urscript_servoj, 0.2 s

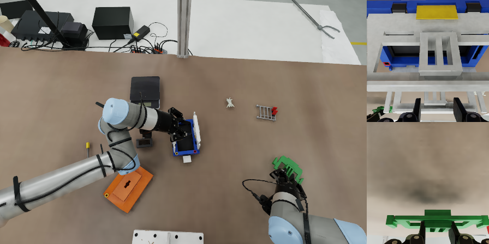R joints 9 -92 115 -105 53 -42, 336 -481 50, 61 -53 -59, 66 75 0, 32. L joints -34 -138 -61 -166 -115 174, 495 -58 110, 10 -74 -66, 99 14 0, 44. Camera 255 -28 725, 40 -1 -92, 4 -100 3
servoj([0.1598, -1.6137, 2.0105, -1.8295, 0.9298, -0.7267]) # right
rq_move(162) # right
servoj([-0.5979, -2.4021, -1.0620, -2.9020, -2.0110, 3.0313]) # left
rq_move(127) # left

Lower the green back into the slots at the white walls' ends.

servoj([0.1601, -1.6192, 2.0196, -1.8328, 0.9290, -0.7291]) # right
rq_move(254) # right
